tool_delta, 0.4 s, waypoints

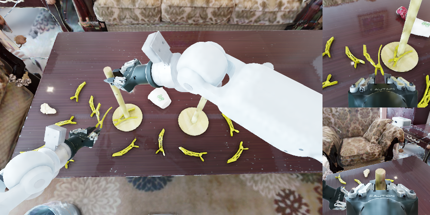R -156 410 305, -81 50 30, 34 0 94, 22. L -254 647 229, 19 75 64, 95 1 -30, 23. Camera 707, 1 89 45, 100 -1 0

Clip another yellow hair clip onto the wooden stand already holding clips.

R500500500500500500487 L487579492490497510489
